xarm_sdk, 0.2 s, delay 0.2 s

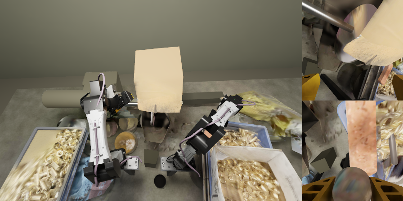R 214 -382 330, 6 1 -100, -51 -86 -4, 36. L 250 136 489, 52 -44 -73, 25 -74 62, 84. Camera -146 -20 1120, 55 2 -84, 3 -100 -1
right.set_servo_cartesian([214.0, -381.6, 329.7, -177.9, -2.7, -31.1])
right.set_gripper_position(325)
left.set_servo_cartesian([249.8, 136.4, 489.2, 139.4, -16.1, 32.1])
left.set_gripper_position(761)

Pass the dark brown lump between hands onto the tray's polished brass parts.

right.set_servo_cartesian([259.3, -277.3, 417.0, -161.4, -23.3, -20.5])
right.set_gripper_position(201)
left.set_servo_cartesian([224.5, 89.8, 513.2, 119.2, 3.8, 38.1])
left.set_gripper_position(680)
